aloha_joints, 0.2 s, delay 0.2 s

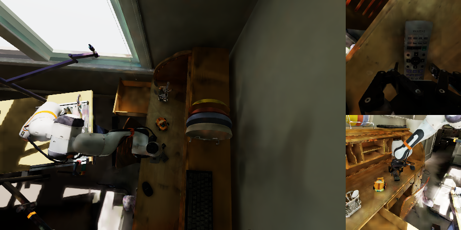R joints -36 48 17 -96 -19 142 47, 634 -238 12, 0 -1 -100, 85 53 0, 73. Camera 739 -320 1270, 3 28 -96, 99 -13 0
[-0.630, 0.829, 0.301, -1.673, -0.333, 2.474, 0.825, 0.87]

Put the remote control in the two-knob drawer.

[-0.635, 0.815, 0.306, -1.682, -0.329, 2.464, 0.822, 0.17]
